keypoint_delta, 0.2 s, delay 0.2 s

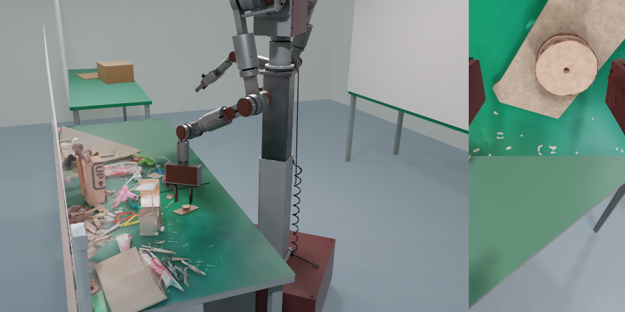R -206 525 2643, -69 68 26, 35 -1 94, 84. L -219 821 1703, -2 100 -9, 97 -1 -26, 58. Base. Camera 871, 0 34 94, 100 0 0

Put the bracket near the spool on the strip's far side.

R500500500 L408519452512500553500501485 B500500500
